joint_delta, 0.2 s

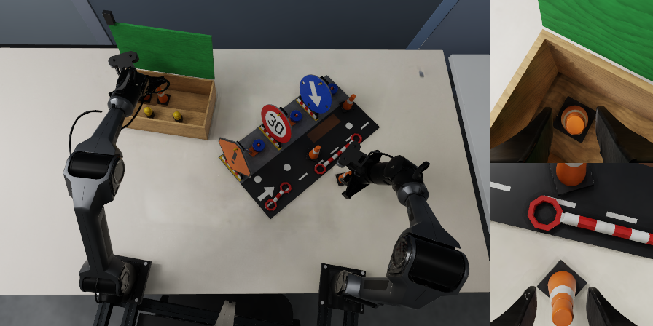R joints -12 96 -49 19 39 -81, 309 -321 48, 19 25 -95, 79 -61 0, 39. L joints 2 134 -106 21 42 -39, 561 317 69, 49 21 -85, 38 -92 -1, 35. Camera 43 -14 970, 30 0 -95, 4 -100 1

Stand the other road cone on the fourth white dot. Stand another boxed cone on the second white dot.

R500500500500500500461 L500500500500500500465
